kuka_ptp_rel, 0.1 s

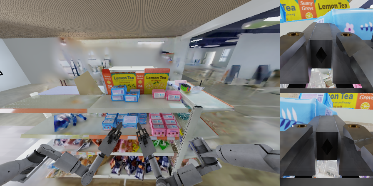R joints -56 96 -1 -70 -88 86 102, 547 24 291, 79 40 47, 34 -92 21, 0. L joints 55 65 13 -82 92 94 -119, 546 160 296, 74 -48 47, -39 -88 -27, 0. Torso joints 151. Base. Camera 96 -1 792, 90 2 -43, 1 -100 -1

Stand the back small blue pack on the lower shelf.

R: PTP_REL {A1 -0.62, A2 1.33, A3 0.98, A4 0.76, A5 0.87, A6 0.19, A7 -0.31}
L: PTP_REL {A1 0.56, A2 0.25, A3 -0.15, A4 -0.20, A5 -0.93, A6 -0.02, A7 -0.48}
